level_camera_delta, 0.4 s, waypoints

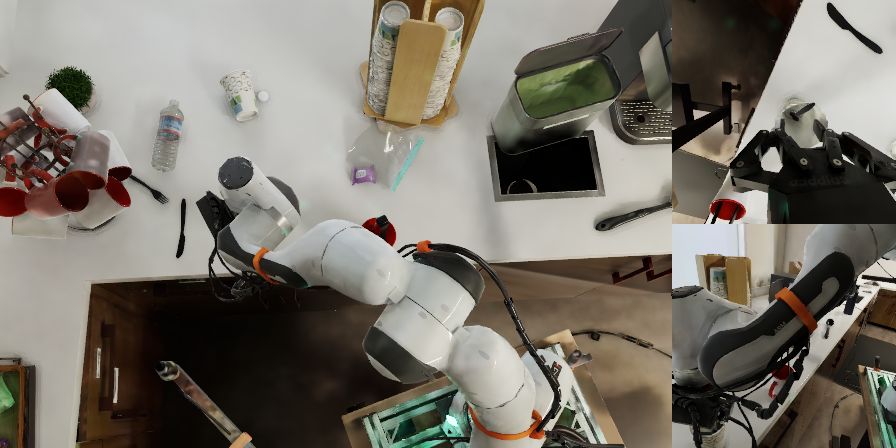R -186 1414 410, 1 100 -1, -48 1 88, 51. Camera 1517, 0 96 28, 100 0 0

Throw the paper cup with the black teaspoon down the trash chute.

R500471500500500500499
